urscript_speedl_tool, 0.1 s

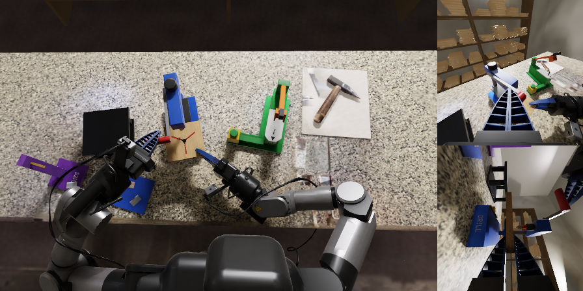R -106 974 267, -80 1 60, -1 -100 1, 14. L -216 800 271, 56 26 79, 82 -1 -57, 0. Camera 1083, -4 96 28, 100 4 0

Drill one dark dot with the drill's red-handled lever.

speedl(in_tool([0.006, -0.003, -0.006, 0.00, 0.00, 0.00]), a=5) # right
rq_move(255) # right
speedl(in_tool([0.000, 0.000, 0.000, 0.00, 0.00, 0.00]), a=5) # left
rq_move(255) # left
